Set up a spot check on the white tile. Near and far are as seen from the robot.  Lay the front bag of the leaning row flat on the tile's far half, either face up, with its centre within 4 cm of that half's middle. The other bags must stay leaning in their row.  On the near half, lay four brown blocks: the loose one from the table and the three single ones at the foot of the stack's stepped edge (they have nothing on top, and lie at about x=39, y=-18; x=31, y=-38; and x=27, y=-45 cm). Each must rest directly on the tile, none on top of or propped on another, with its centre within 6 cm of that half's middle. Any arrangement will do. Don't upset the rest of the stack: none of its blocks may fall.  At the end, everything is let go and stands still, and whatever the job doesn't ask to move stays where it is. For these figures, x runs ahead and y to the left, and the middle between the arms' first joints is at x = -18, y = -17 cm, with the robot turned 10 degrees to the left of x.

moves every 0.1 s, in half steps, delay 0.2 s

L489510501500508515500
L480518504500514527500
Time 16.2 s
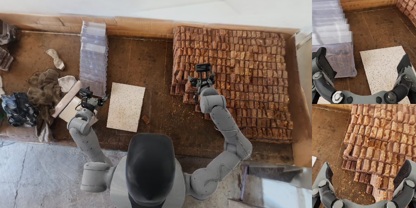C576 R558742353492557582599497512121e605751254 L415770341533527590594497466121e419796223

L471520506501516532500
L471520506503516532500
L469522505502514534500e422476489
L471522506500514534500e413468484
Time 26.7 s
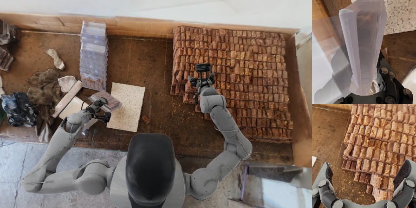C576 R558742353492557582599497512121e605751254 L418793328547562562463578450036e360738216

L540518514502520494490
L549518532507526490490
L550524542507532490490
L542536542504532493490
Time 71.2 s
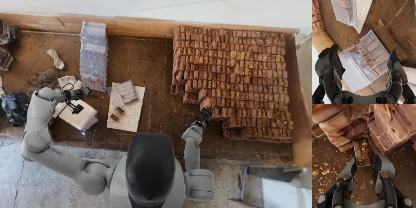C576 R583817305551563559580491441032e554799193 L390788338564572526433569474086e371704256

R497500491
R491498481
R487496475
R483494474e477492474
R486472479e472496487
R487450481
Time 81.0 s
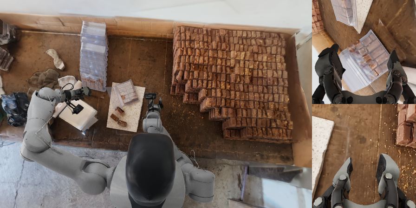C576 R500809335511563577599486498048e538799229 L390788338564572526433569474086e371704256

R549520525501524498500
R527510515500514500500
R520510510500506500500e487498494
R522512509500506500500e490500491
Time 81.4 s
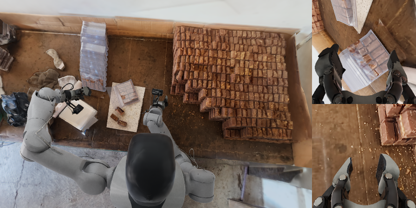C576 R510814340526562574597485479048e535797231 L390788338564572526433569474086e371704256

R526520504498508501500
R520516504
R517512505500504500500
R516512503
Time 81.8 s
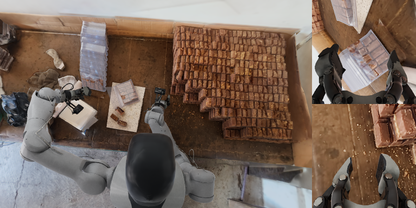C576 R514816342528562573596485475048e534797231 L390788338564572526433569474086e371704256

R516510503500504500500
R516510503
R515510505
R511508504500502500500
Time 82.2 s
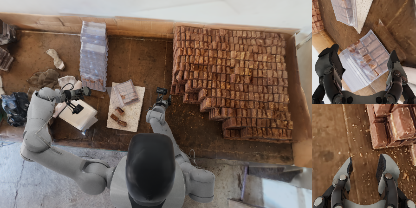C576 R517817342530562572595485473048e534797231 L390788338564572526433569474086e371704256

R506506500
R502502499
hold
hold
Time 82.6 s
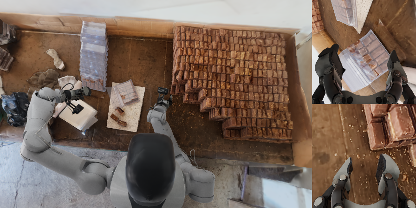C576 R519818343530562572595485472048e535797231 L390788338564572526433569474086e371704256

hold
R507506519
R514508536
R514504538
R505496533
R499490523
R497482518
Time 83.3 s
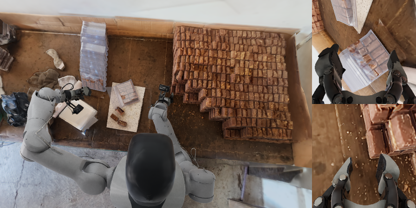C576 R521820348531562572595485472048e535796235 L390788338564572526433569474086e371704256

R491484516
R485486514
R481486515
R477486514502498499509
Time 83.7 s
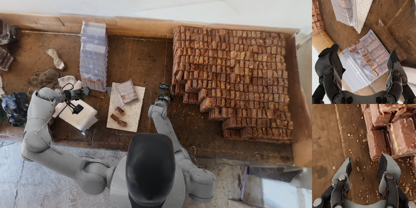C576 R520820349531564570595485471051e534795237 L390788338564572526433569474086e371704256

R476486516
R480486517
R486490504
R488492492
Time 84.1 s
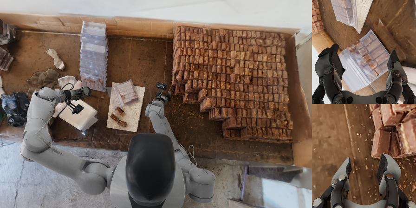C576 R515820350530565570595486472052e532794238 L390788338564572526433569474086e371704256

R501496484504508501507
R508502480503514505500e495504488
R510504482501514504500
R510500488501512502508
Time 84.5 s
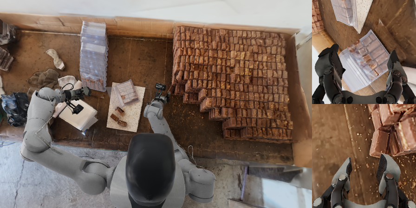C576 R515819349533563570594486468050e531794237 L390788338564572526433569474086e371704256

R511500493501512504500
R512500495501512504500
R511500497501514504500e476492497
R511500497501514504500e472492496
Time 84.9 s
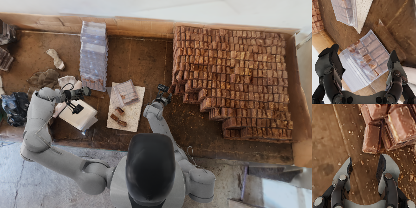C576 R518819347538563568591489459048e530794236 L390788338564572526433569474086e371704256

R505500497499508504500
R501500498
hold
hold
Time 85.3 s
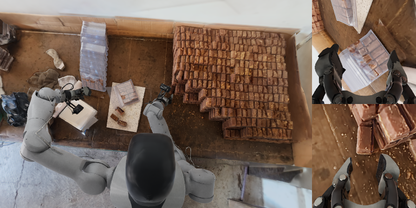C576 R521819346542563565588491453048e527793236 L390788338564572526433569474086e371704256

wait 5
R504502514500502500500
R510504530
R516502536
R519500535
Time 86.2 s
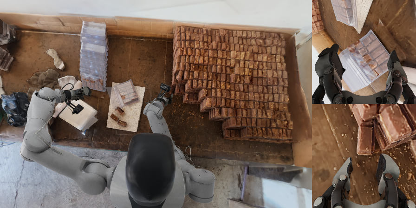C576 R521819348542564564588491453048e526793237 L390788338564572526433569474086e371704256

R517500528
R516502522
R511500512500502500490
R507500504
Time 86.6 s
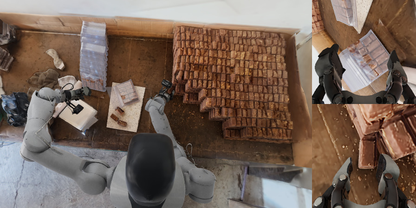C576 R523820354542564565587491452048e527791242 L390788338564572526433569474086e371704256

R502500501500500500460
R502500501500500500461
R502500501501500498469
R502500501500500500469
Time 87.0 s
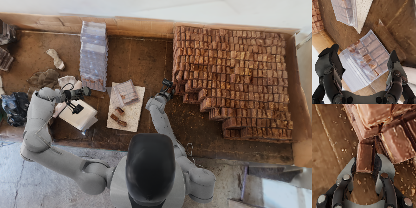C576 R524820355542564564587491452032e528791243 L390788338564572526433569474086e371704256

R500500500500500500469
R495494482
R491490468
R489492474
R491466483
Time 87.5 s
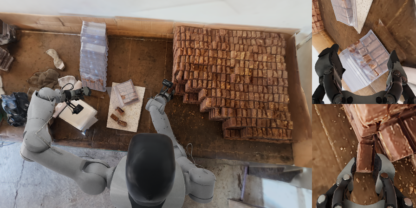C576 R524819353543564564587491451032e527791242 L390788338564572526433569474086e371704256

R493438483
R490450493
R490480499
R496498499
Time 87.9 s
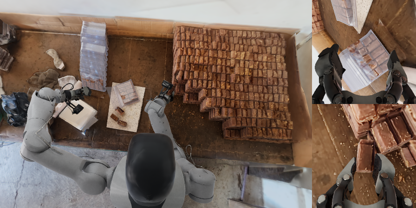C576 R523812349543564564587490451032e527792239 L390788338564572526433569474086e371704256

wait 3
R481496494500484500490
R464494489500470500490
R461496484502464501490
R465498485500464500490
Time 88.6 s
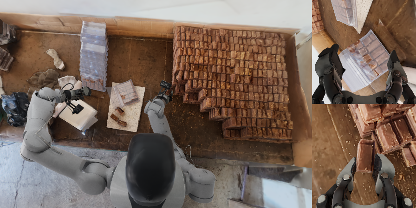C576 R519810348537564567591491459032e527792238 L390788338564572526433569474086e371704256

R467496484501466498490
R465494485502466499490
R463496484500464500490e545514491
R465496485500464500490e545512495
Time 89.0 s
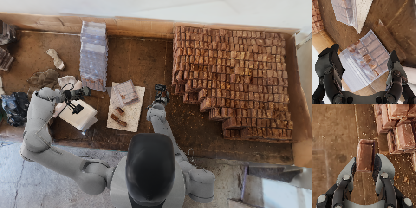C576 R511809345518564575598491483032e532796233 L390788338564572526433569474086e371704256

R469492486502464499490
R467492486502464499490
R465496485501464498490
R465496485501466498490
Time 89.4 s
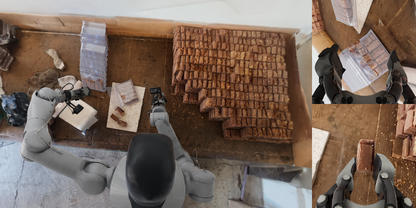C576 R503808342497564577599492510032e539798231 L390788338564572526433569474086e371704256

R465494485500466500490
R462494486500464500490
R462492486502464499490
R465492485502466499490
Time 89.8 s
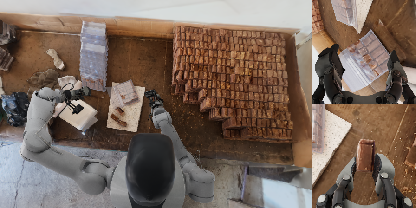C576 R494808338477565573593492536032e544799231 L390788338564572526433569474086e371704256

R461494478500466500490
R456496474500464500490
R449498468502466501490
R447502463502468501490
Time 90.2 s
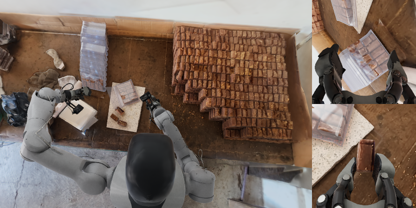C576 R485807333459564565580492559032e548799233 L390788338564572526433569474086e371704256

R463502472500478500490e517496512
R466504469501484498490e517498507
R460508461501486498490
R447510446500482500490
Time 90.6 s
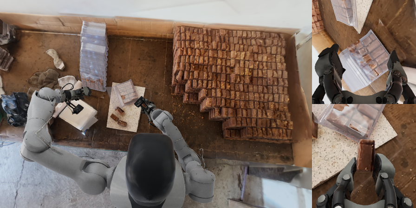C576 R476807327447564556567492573032e550798234 L390788338564572526433569474086e371704256

R467506465500488500490
R467506465500492500490
R457508456499490502490
R445510441499486502490
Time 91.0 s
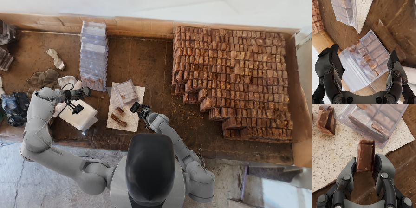C576 R468808319443564551560491579032e550799232 L390788338564572526433569474086e371704256

R467506465500492500490e502500499
R464510466500492500490e502500501
R457514462500490500490
R458518460498490499490
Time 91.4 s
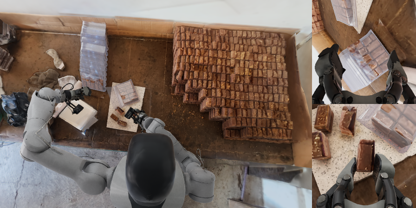C576 R460810310439564547555491583032e549799230 L390788338564572526433569474086e371704256

R468526482
R475536501
R486532504
R496516501
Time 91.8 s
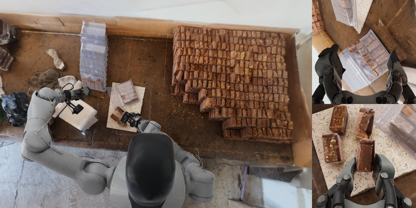C576 R453814306437564544551491586032e548800230 L390788338564572526433569474086e371704256

R500504500500500500514
R500502500500500500513
R500502500500500500511
hold
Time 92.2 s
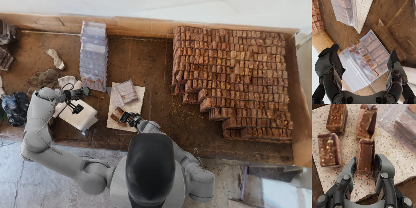C576 R452817306437564544551491586037e548800230 L390788338564572526433569474086e371704256

hold
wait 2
R508474494
R516446488
R526420491
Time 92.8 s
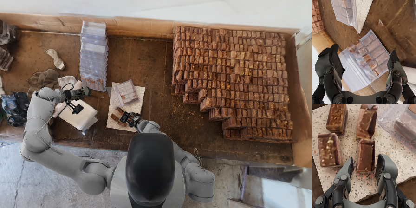C576 R452817306437565543550491586043e548799230 L390788338564572526433569474086e371704256

R533416493e518494524
R544408499e525490535
R552404501
R534436506
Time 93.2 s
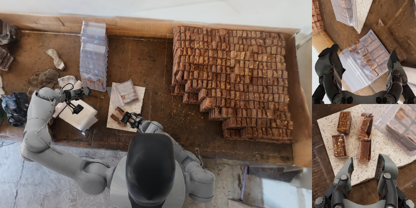C576 R457803303437565542550492586043e549799232 L390788338564572526433569474086e371704256

R511474505
hold
hold
hold
